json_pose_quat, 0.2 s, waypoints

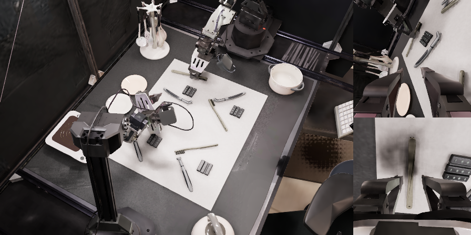R 110 -194 24, 19 6 -98, -18 98 2, 27. L 136 3 76, 6 -93 -36, -48 29 -83, 29. Camera -244 589 989, 27 -49 -83, -88 -48 0
{"right": {"position": [0.110, -0.194, 0.024], "rotation": [0.097, -0.088, 0.991, 0.021], "gripper": 0.027}, "left": {"position": [0.136, 0.003, 0.076], "rotation": [0.117, 0.221, -0.793, 0.555], "gripper": 0.029}}

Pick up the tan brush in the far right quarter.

{"right": {"position": [0.111, -0.195, 0.015], "rotation": [0.095, -0.082, 0.992, 0.005]}, "left": {"rotation": [0.114, 0.215, -0.794, 0.557], "gripper": 0.028}}
